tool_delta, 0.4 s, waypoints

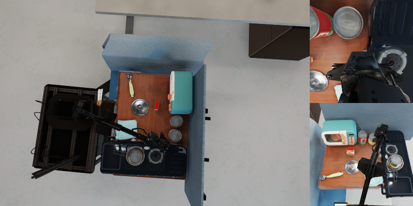R 38 1070 -99, 2 100 0, -4 0 -100, 0. Camera 1152, 0 100 10, 100 0 0

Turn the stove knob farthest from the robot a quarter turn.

R502501528501498501500
